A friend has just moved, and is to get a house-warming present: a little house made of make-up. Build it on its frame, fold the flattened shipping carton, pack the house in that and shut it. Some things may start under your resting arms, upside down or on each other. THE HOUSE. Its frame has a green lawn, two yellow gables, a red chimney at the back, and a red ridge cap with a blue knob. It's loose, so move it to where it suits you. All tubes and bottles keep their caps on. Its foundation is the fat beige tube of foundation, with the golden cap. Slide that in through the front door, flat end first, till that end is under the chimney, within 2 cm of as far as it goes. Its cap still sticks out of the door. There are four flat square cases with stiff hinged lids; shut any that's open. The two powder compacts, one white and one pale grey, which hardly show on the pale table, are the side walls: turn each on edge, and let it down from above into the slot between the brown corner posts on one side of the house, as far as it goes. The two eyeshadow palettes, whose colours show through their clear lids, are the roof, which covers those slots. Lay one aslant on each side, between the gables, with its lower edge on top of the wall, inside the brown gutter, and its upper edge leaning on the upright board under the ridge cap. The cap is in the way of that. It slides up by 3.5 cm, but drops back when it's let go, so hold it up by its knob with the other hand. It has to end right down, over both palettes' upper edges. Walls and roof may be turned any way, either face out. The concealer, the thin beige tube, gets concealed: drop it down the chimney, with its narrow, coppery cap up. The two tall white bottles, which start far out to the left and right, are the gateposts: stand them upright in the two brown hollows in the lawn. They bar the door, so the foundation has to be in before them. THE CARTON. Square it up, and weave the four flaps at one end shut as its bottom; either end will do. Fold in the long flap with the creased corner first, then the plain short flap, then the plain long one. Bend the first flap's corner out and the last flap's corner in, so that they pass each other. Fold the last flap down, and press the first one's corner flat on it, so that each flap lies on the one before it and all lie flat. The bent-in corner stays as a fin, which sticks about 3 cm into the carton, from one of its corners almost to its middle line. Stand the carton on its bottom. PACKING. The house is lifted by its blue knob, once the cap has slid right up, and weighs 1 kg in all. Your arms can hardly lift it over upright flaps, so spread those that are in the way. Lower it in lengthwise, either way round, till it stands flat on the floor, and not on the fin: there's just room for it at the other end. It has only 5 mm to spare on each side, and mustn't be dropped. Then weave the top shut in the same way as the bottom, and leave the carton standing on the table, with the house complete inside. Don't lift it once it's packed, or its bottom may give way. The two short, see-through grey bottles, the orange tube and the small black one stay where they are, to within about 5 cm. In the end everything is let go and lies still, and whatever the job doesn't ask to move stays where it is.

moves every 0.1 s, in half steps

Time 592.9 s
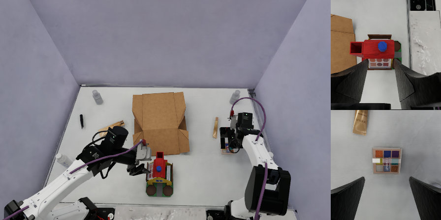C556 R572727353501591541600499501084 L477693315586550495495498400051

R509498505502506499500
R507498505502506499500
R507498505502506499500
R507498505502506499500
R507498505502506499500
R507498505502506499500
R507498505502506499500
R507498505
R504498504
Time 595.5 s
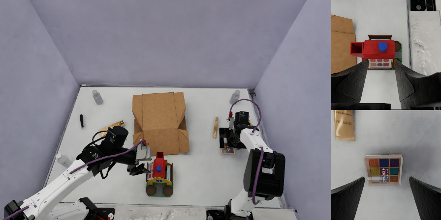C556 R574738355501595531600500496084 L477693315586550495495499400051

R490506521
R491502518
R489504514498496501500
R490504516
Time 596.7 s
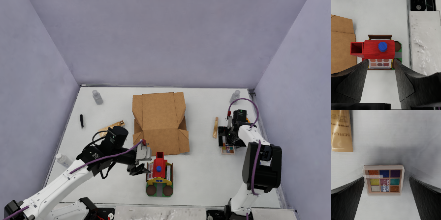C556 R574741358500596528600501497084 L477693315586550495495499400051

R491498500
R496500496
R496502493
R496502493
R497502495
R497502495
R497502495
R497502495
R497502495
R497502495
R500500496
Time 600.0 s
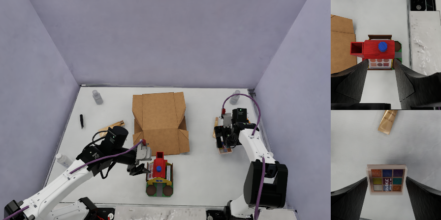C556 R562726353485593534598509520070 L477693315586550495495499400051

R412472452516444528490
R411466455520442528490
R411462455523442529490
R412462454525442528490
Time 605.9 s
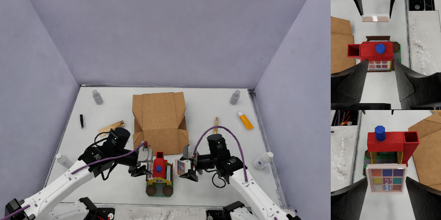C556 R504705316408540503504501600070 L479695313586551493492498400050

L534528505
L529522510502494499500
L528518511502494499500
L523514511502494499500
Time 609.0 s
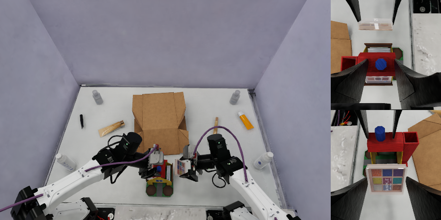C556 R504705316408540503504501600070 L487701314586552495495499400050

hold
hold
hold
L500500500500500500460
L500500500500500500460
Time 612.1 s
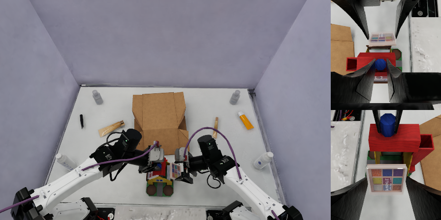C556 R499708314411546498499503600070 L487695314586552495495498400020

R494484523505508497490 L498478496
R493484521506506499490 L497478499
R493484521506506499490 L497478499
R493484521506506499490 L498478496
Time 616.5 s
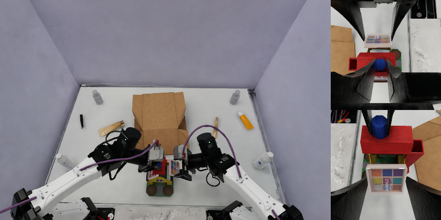C556 R498706317411546501501500600070 L487693314586551495495499400020

R502504499
R502504499
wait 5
R496504500
R488506499
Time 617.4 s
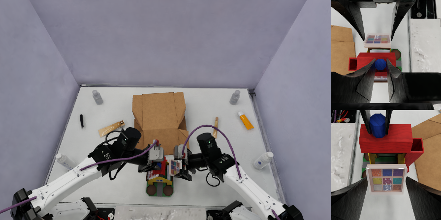C556 R498706317412547501502501600070 L487693314586552495495499400020

R485506501
R480504501
R479500506
R479500508
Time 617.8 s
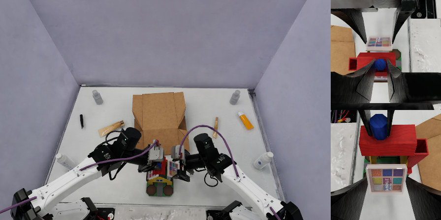C556 R496708316412548500502503600070 L487693314586552495495499400020

R479500508
R478500509
R477498507
R477498507504500504490
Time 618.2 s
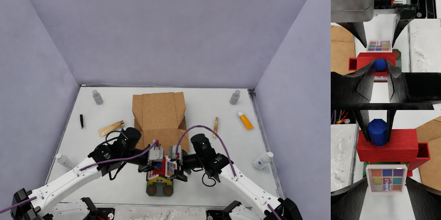C556 R493708316412548500502503600070 L487693314586551495495499400020

R477498507505502506490
R478498509505502506490
R479502508504502513490
R484510508504502521490
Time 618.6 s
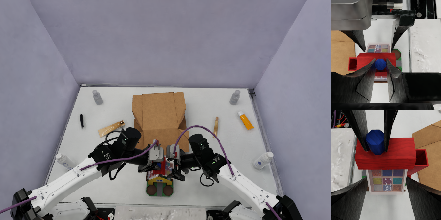C556 R491708317411546501502502600070 L487693314586551495495499400020

R487514506504502521490
R491518500502500521490
R490512498503496523490
R492508497504496522490
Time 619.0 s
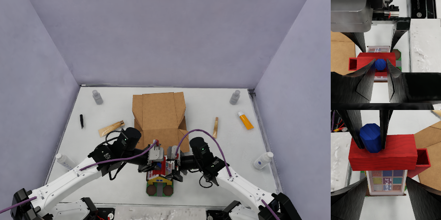C556 R489711318408540503504502600070 L487693314586551495495499400020

R496512497504496521490
R501514497504496516490
R503512496503496514490
R504506496503496510490
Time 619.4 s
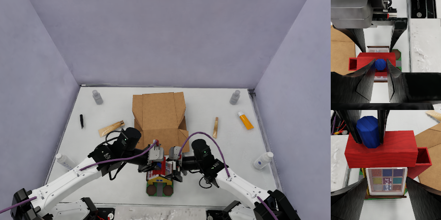C556 R489712318406534503504502600070 L487693314586552495495499400020

R504506494502496508490
R504506494503496505490
R504506494503496505490
R504508494
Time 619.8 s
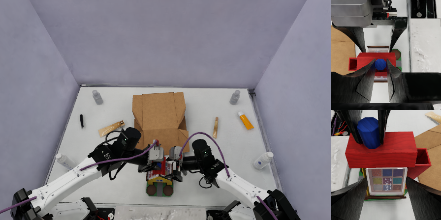C556 R489712318405533503504501600070 L487693314586552495495499400020

R504508494
R504508494
R504508494
R504508494
R504508494
R504508494
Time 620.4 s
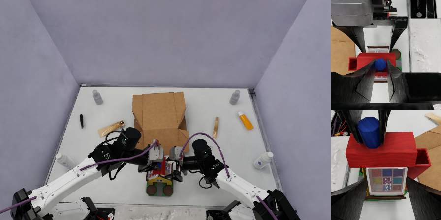C556 R489712318405532503503501600070 L487693314586552495495499400020

R504508494
R504508494
R504506494
R502506495
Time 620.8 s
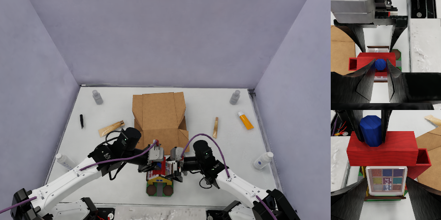C556 R489712318405530503503499600070 L487693314586552495495499400020

R502506495
R504506494
R502506495
R502506495
R502506495
R502506495
R502506495
R502506495
R502506495
R502506495
R502506495496500497518
R502506495496500497518
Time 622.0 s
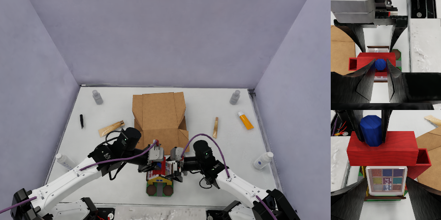C556 R489712318405530503503499600070 L487693314586552495495499400020

R502506495496500497517
R504506498
R502504499
hold
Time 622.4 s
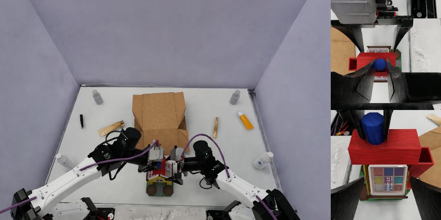C556 R489713317405530502502501600086 L487693314586552495495499400020

hold
hold
hold
hold
hold
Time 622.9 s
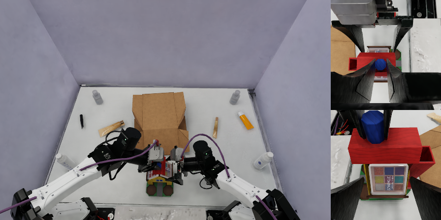C556 R489713317405531502502501600086 L487693314586552495495499400020

R502500504
R500498504
R500498504
hold
R500498504
R500498504
R500498504
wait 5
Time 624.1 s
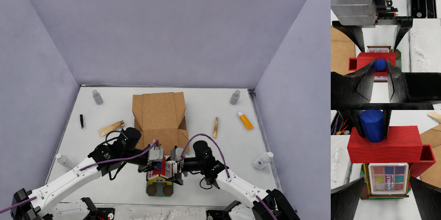C556 R489713317405531502503502600086 L487693314586552495495499400020

R499496503
R499496503
R499496503
R498496501
R498496501
R498496501
R499496503
R499496503
R499496503
R527486500
R555478499
R559476498
R559470511495502498495
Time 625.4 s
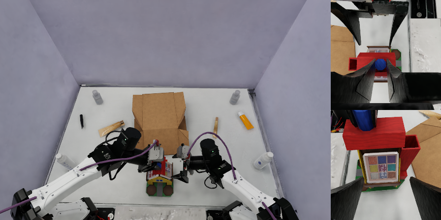C556 R497712320406532508508501600086 L487693314586552495495499400020

R551470522486508494500
R537476522484506495500
R534480537480514492494 L500518500
R529490541474520488494 L500536500
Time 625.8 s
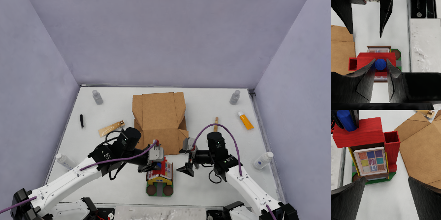C556 R503708326408537513516505599079 L487693314586552495495499400020

R521492534477516489495 L500536500
R529490550476524487493 L500548500
R535494556472530485494 L500552500
R530498548476526487500 L500546500
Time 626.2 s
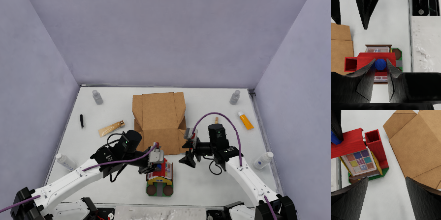C556 R507706335412544520528513595070 L487698314586552495495499400020

R536502556475530486493 L500534500
R539504556473534486493 L500520500
R533502548477528489495 L500516500
R539502556476532487493 L500516500
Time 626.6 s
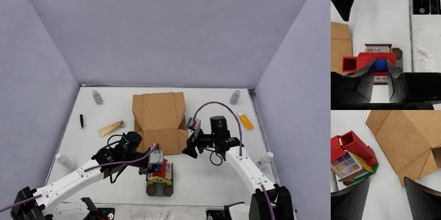C556 R512706343419551527542520589063 L487700314586551495495499400020

R543506559475536486494 L500516500
R535502548479530488495 L500516500
R541506556479534488493 L500516500
R546508557476536487494 L500516500
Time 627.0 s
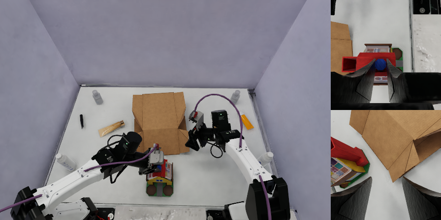C556 R517707351426559533555524580054 L487700314586551495495499400020

R538506550481530489495 L500514500
R545508556479534488493 L500508500
R551512553476536487494 L501506502
R540506545481530489500
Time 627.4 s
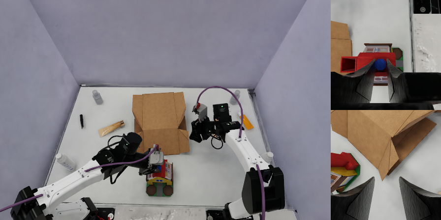C556 R523709361436567538568527568046 L487701314586551495495499400020

R549510554480534487495
R553516552478538487495
R545510545481532489500
R554514549480536487500
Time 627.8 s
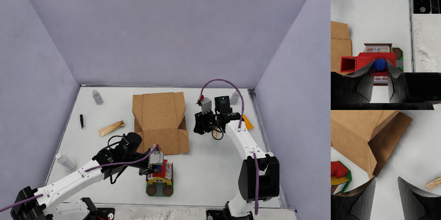C556 R529711369446574541579527555041 L487701314586551495495499400020

R557518548478538487500
R547512541481532489500
R554516547481536489495
R562522543479540486495
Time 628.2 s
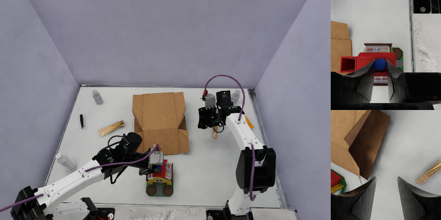C556 R536713376457580542588526540038 L487701314586551495495499400020

R550516538483534488500
R557520543482536487500
R563524542479540486500
R554518536483534488500
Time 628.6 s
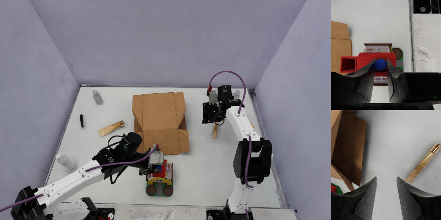C556 R544716384469586541594523524036 L487701314586551495495499400020

R562524539482538487500
R567530532479540486500
R555522531485534487500
R562530530484536486500
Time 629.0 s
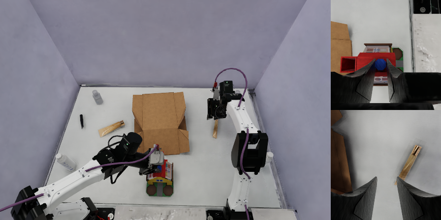C556 R552721390481590539598518508036 L487701314586551495495499400020

R560532522482534487500
R558528527484534486500
R544520516488526490500
R539520507488524490500
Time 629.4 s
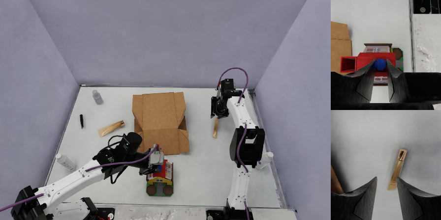C556 R558725394490593535599513495036 L487701314586551495495499400020

R533516504489520492500
R533512513492520493500
R534516510492518493500
R531516505492518493500
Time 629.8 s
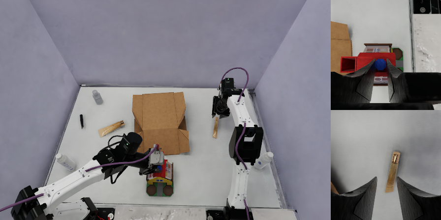C556 R561727396495594533599510488036 L487701314586551495495499400020

R529514504492516493500
R527510505493514495500
R525510505493514495500
R526510503493514495500
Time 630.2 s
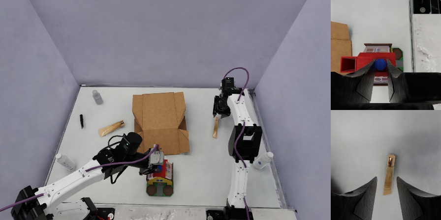C556 R564729398498595531598507483036 L487701314586551495495499400020

R521508498496512496500
R516506496496510496500
R513502496496508497500
R511502495496506497500
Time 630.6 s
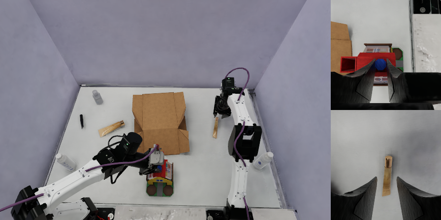C556 R565729398500595530598506481036 L487701314586551495495499400020

R510502497497506499500
R510502497
R511502499
R511502499
R511502499
R511502499
R510502497
R508502498
